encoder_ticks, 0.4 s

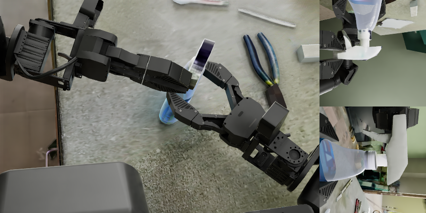R joints 15 -89 45 -112 -52 -50 0, 390 -244 126, 73 67 -14, 67 -74 0, 78. L joints -63 21 -73 -79 146 55 -5, 329 -211 254, -37 -93 0, -3 2 100, 18. Camera -4 -4 1056, 34 -19 -92, -13 -98 15
2219,1037,2565,774,1455,1473,2043,78,1329,2288,1218,1154,3709,2678,1997,18

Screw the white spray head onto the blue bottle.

2211,1039,2558,802,1432,1473,2115,38,1301,2260,1210,1229,3693,2743,1962,0
